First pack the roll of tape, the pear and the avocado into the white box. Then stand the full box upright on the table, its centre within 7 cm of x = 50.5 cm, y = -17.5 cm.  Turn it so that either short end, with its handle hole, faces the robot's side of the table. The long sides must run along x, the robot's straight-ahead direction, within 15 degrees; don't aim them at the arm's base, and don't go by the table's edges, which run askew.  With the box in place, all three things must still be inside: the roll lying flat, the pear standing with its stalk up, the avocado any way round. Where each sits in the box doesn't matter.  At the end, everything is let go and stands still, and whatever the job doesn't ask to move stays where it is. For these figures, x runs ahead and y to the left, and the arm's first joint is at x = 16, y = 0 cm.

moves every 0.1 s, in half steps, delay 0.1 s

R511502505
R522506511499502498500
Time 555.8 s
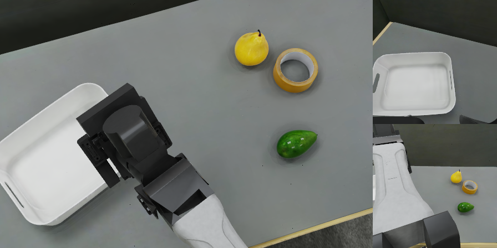C571 R472709313453568557578501562074

R553514526497502495500
R577522537495502494500
R605534547492502491500
R619544549487498488500
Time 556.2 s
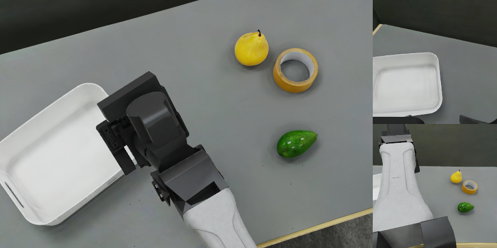C571 R481709319457568560582501558074

R625556551483496487500
R621558556483492487500
R620550560486492490500
R619542562490490491500
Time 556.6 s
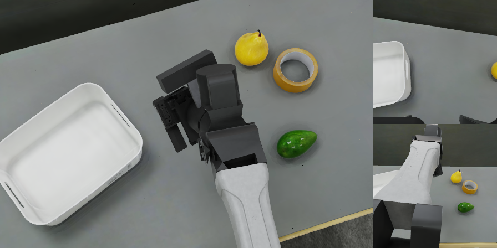C571 R505716329466575557586500552074

R621540564490492491500
R621542564488492490500
R625546566488494490500
R627546566488494490500
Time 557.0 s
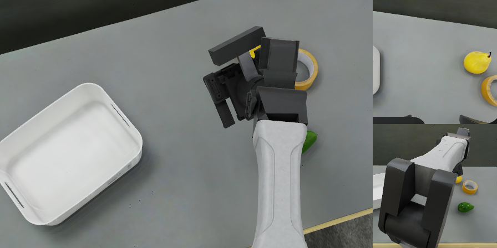C571 R527722340471580553587499549074

R624546561488496492500
R622546561488496492500
R604542551489496495500
R587540544491496495500
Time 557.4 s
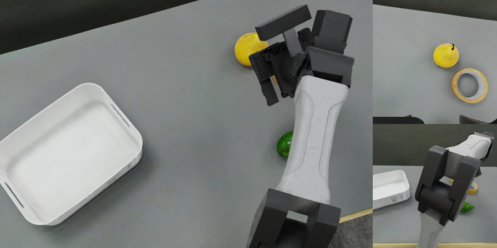C571 R548727351476584549588498547074

R559532528492496498500
R541528518494496498500
R521524506494496500500
R510524501493496502500
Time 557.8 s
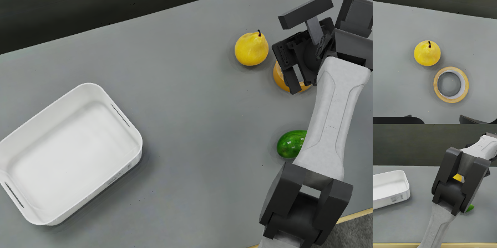C571 R558729357478585548588496547074

R503526497493498502500
R504526495493498502500
R504528495493498504500
R504528495493498504500
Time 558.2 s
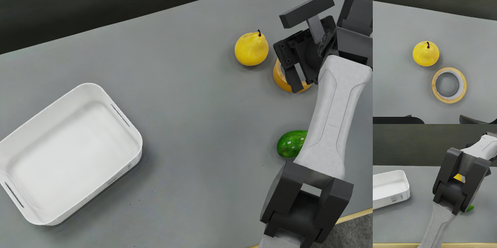C571 R559728357478585548587496548074

R504524495493500502500
R501516496
R499506496
R499504496
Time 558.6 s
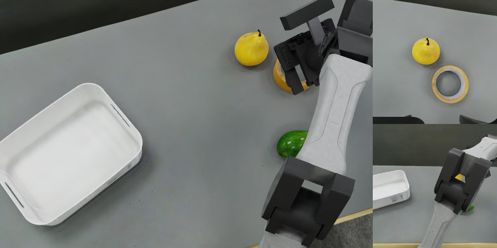C571 R559731357477586546587498549074

R499504496
R499504498
R499504498
R499504498
R499504498
R499504498
R499504498
R499504498
R499504498
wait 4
R493504508500500500479
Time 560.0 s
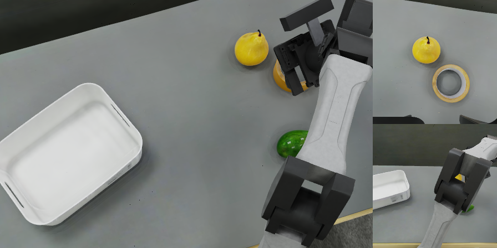C571 R559732357477586545587498549074

R489510518500500500479
R475528536499500502493
R460544557501500502508
R456560566
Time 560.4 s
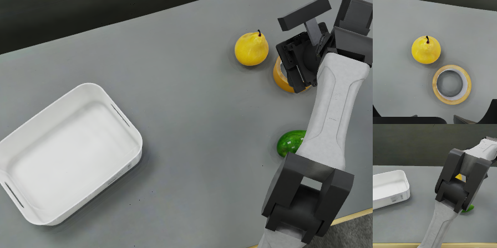C571 R558735359477587544587499549055

R458564565
R474572545
R486584525
R494576507
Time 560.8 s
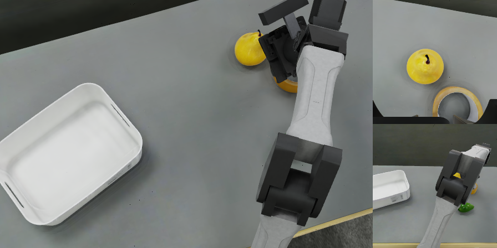C571 R552747369476586546587497550053

R496562501
R495538503
R496524507
R495514509
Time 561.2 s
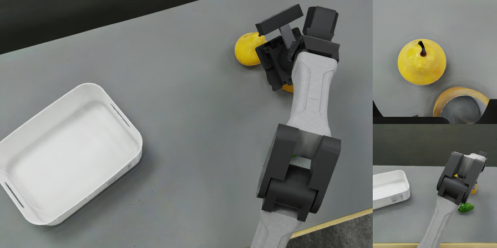C571 R552756368476586544587499549053

R496510507
R496508507
R496506507
R496506507
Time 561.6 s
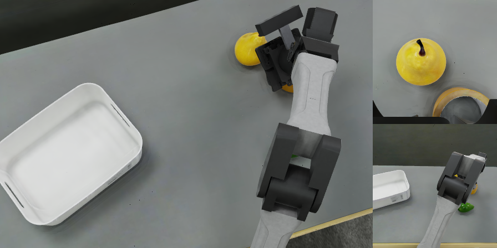C571 R552757368476586544587499549053

R496506507
R494504505
R495502503
R495500503
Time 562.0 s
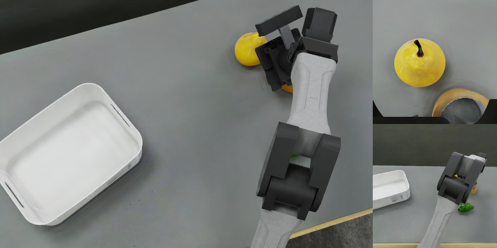C571 R552758369477586545588499548053

hold
hold
hold
hold
R500500500500500500460
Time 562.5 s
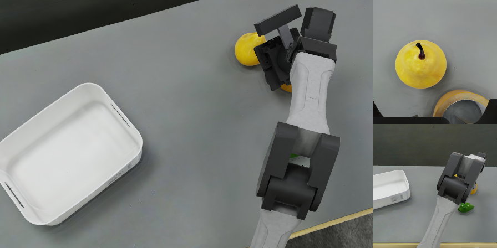C571 R551758369476586545588499548053

R500500500500500500460
R500498500500500500462
R500498500500500500484
R501498498500500500490
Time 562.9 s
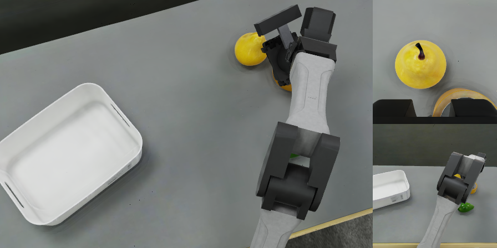C571 R551758369477586545588499548010

R501498498500500500490
R501498498500500500490
R501496498
R501486498
R501474498
R497438497
R494400498
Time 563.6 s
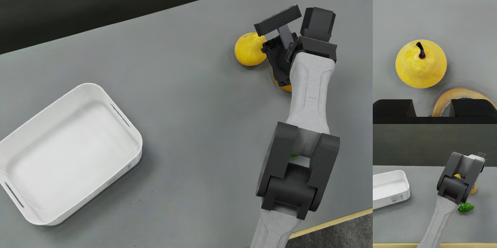C571 R551758368476587543588500548010

R477356506509498496490
R461322513518498495490
R425320501521496494490
R401324490524496495490
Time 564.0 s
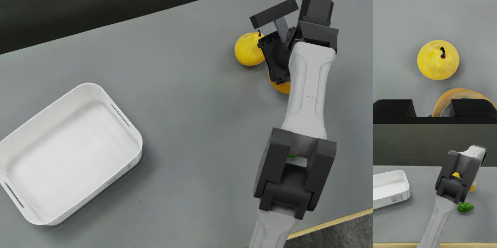C571 R545746364474590535587506549010

R378354477524496497490
R367386463519498499490
R363428448513500500490
R364458446508500500490
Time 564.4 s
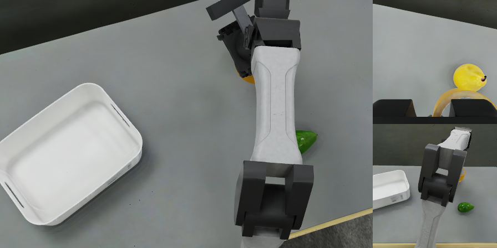C571 R523729359473587540584501555010

R366472444506502500490
R368474447508504502490
R368470447510504503490
R368466447510504503490
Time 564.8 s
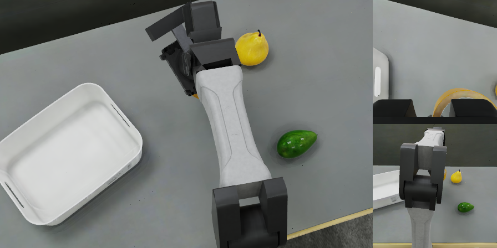C571 R498731350471588537580501560010

R367466449510504503490
R368468451512506503490
R368470451511506505490
R370472452509506505490
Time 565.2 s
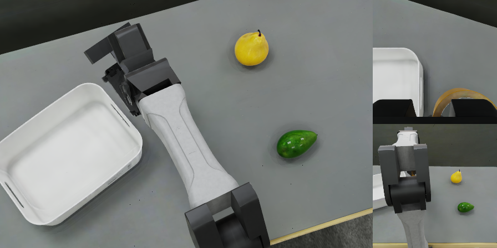C571 R473731340470588536577501563010

R371476456507506504490
R370478468508506507490
R386480477507508506490
R405480483507508504490
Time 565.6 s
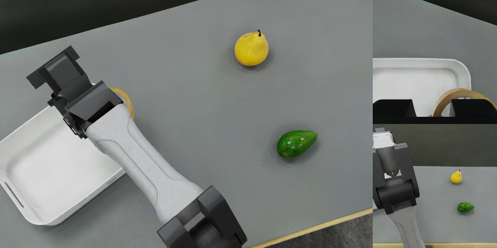C571 R450732329468588536575500566010

R437476496507508504490
R457472504507508504490
R478470510507506506490
R488470513508506507490
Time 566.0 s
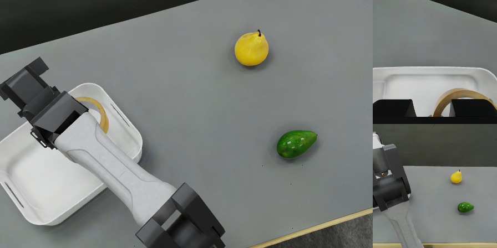C571 R439733326469588536576500565010

R492472512507504506490
R492472512507502504490
R490472512507502506490
R490472512507502506490
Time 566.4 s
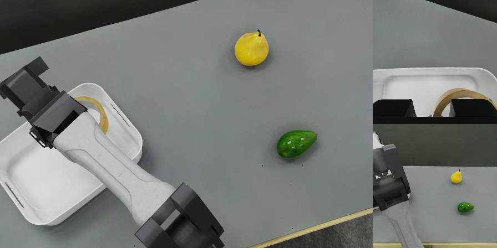C571 R439733326469588537577500564010

R493476510507502504490
R496482507
R497488503
R498492499
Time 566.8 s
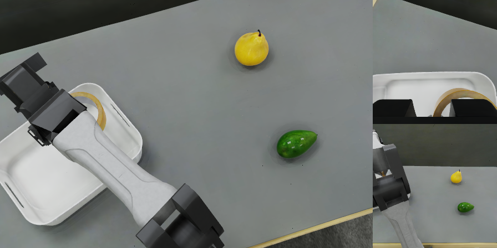C571 R438730328468586539577500563010

R498494499
R500496500
R500496500
R500496500
R500496500
hold
R500496500
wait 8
R501506498
R499514498
R502540494500498500490
R508568488
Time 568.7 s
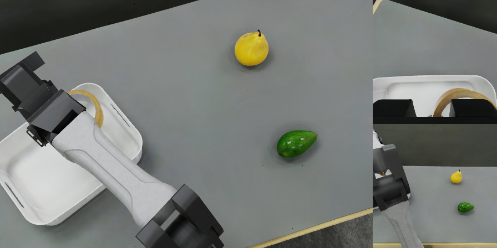C571 R437730329466585541577500563010

R515598484493498494490
R515612484492498493490
R512604487493498494490
R512598487493498494490
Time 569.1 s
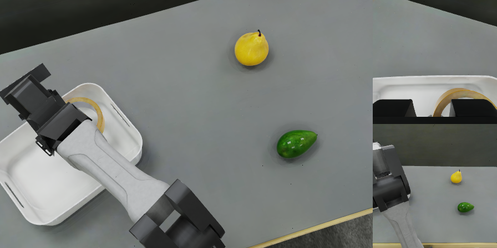C571 R436742329465584542577500564010

R512588487492498491490
R515584486490498491490
R515580486488498490490
R517578484489498488490
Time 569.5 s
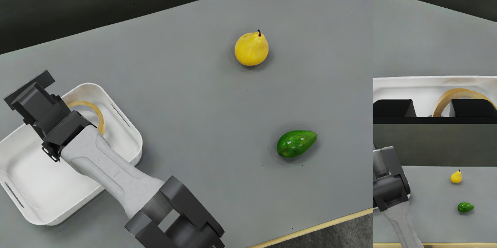C571 R435747330464582544577500564010

R518570482489498488490
R518562482489498488490
R517556484490498491490
R517556484490498491490
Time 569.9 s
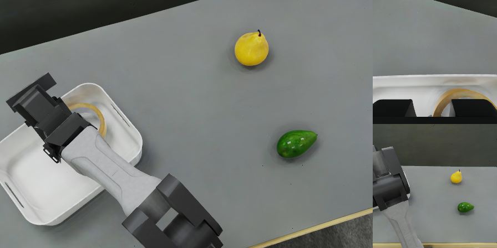C571 R435750329464583543577500564010

R517556484488498490490
R518554482488498490490
R515546486490498491490
R509530490493498494490
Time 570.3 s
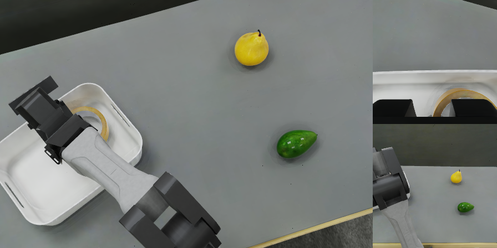C571 R437754328466585541577500564010

R503510497
hold
hold
R502498501500500500520
R502498501500500500520
